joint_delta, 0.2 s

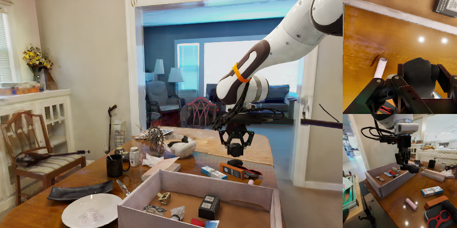R joints -18 5 -26 -126 2 131 25, 397 -371 200, -1 0 -100, 94 34 -1, 50. Camera 197 548 539, 47 -86 -19, -88 -48 -1

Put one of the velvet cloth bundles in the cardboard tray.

R505499504498499504510459
